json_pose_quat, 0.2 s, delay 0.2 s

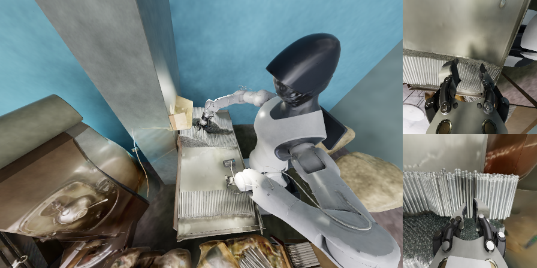R 464 -284 193, 48 28 -83, 86 5 51, 12. L 272 173 213, 8 -36 -93, -98 -18 -1, 43. Camera 476 444 1009, -4 -64 -77, -100 6 -1
{"right": {"position": [0.464, -0.284, 0.193], "rotation": [0.091, 0.632, 0.718, 0.277], "gripper": 0.012}, "left": {"position": [0.272, 0.173, 0.213], "rotation": [0.116, 0.755, -0.628, 0.150], "gripper": 0.043}}

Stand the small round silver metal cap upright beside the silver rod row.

{"right": {"position": [0.486, -0.290, 0.181], "rotation": [0.097, 0.631, 0.720, 0.273], "gripper": 0.010}, "left": {"position": [0.246, 0.130, 0.191], "rotation": [0.120, 0.752, -0.632, 0.146], "gripper": 0.042}}
